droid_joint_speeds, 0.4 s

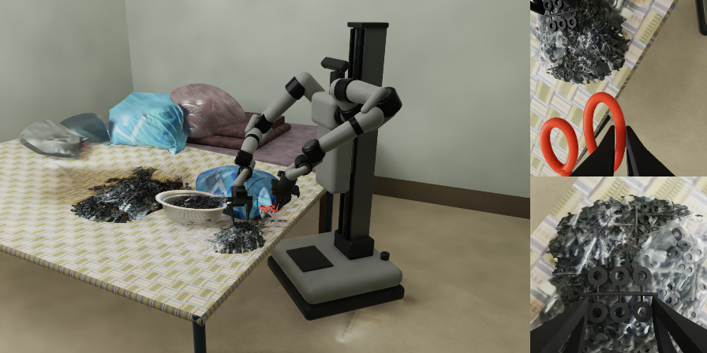R joints -42 12 -65 -83 21 41 -26, 448 131 73, 12 55 -82, 98 -18 2, 51. L joints -57 91 -75 -120 -7 -1 -39, 358 283 178, 25 -23 -94, -91 26 -31, 9. Camera 930 1693 850, -33 -88 -34, -94 35 0

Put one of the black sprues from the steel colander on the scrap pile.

[0.03, -0.03, 0.00, 0.06, -0.03, -0.03, 0.00, 0.56, 0.01, 0.00, 0.02, 0.03, 0.16, 0.11, 0.00, 1.00]
